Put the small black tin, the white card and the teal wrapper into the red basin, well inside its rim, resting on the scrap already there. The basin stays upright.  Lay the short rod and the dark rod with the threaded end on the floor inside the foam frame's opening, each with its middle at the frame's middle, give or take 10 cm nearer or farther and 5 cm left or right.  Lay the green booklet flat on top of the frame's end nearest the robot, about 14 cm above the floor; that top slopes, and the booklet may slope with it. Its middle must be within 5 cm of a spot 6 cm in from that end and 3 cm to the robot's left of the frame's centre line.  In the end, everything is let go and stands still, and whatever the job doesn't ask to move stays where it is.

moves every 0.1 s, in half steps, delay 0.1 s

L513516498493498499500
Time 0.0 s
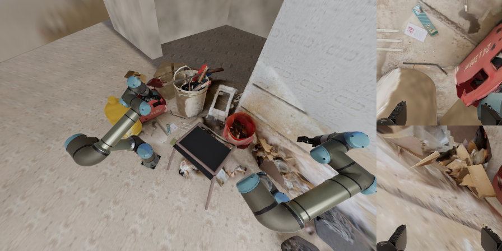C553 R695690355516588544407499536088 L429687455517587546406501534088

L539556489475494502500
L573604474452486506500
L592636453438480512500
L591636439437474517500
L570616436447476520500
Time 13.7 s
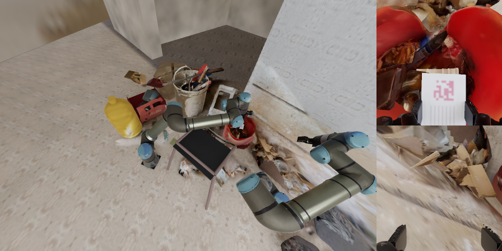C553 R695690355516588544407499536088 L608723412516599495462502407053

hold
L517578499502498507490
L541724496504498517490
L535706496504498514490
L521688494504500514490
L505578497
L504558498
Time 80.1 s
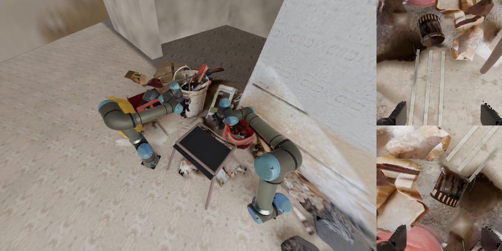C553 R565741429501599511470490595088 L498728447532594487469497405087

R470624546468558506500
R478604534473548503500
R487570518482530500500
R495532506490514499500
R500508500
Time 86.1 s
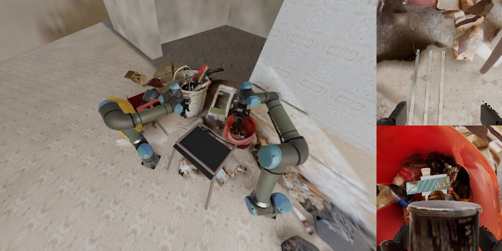C553 R612716429512599489413515546081 L498728447532594487469497405087

R508496497
hold
hold
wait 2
R503518503
R511566509502500504490
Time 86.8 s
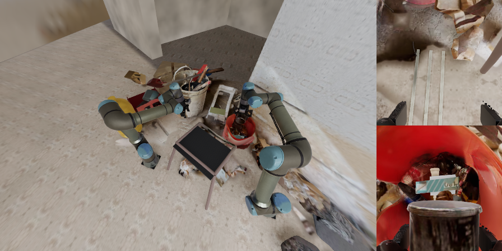C553 R615716427513599489412517545081 L498728447532594487469497405087

R518626513503500508490
R523670507504500511490
R525674493505500512490
R523652483504500511490
R516604482503500508490
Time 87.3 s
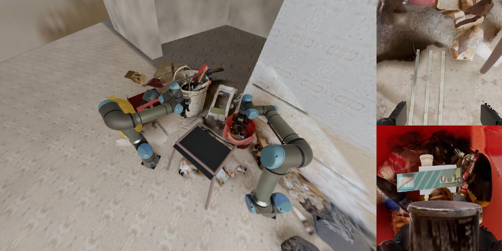C553 R619747428507599491411510545081 L498728447532594487469497405087

R506546490
R501512496
hold
hold
hold
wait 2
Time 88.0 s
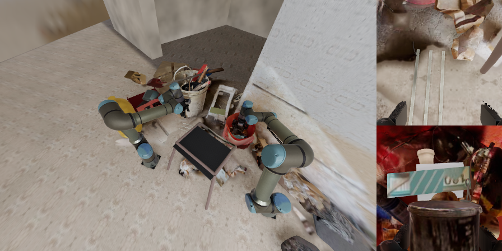C553 R620756426504600492411507545081 L498728447532594487469497405087

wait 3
R500502500
R500504500
R502504501
R500504500
R500506500
R500508500
R500508500
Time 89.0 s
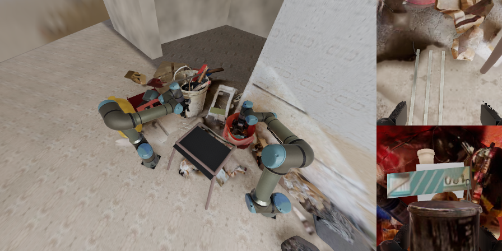C553 R620757426504600493411507545081 L498728447532594487469497405087

R500508500
R500508500
R500508500
R500508500
R500510500
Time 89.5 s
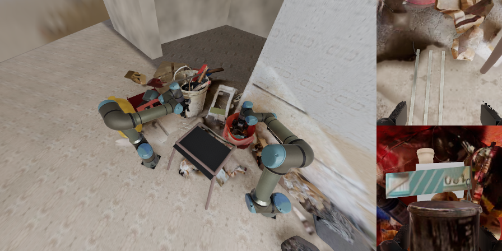C553 R620757426504600493411507545081 L498728447532594487469497405087

R500510500
R500510500
R500508500
R500508500
R500508500
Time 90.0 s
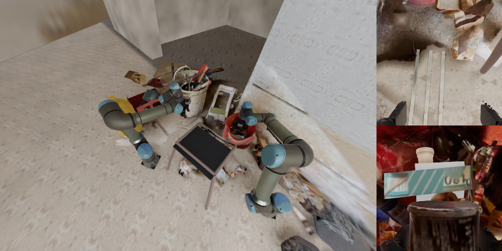C553 R620758426504600493411507545081 L498728447532594487469497405087

R500510500
R500510500
R500500500
hold
R500498500
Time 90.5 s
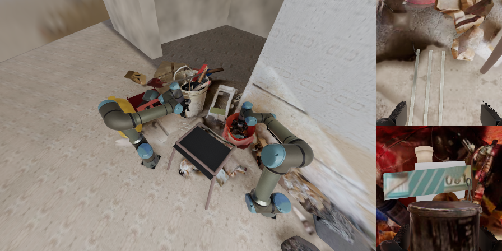C553 R620759426504600493411507545081 L498728447532594487469497405087

hold
hold
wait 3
R499502502500500500514
R500502500500500500507
R500500500500500500507
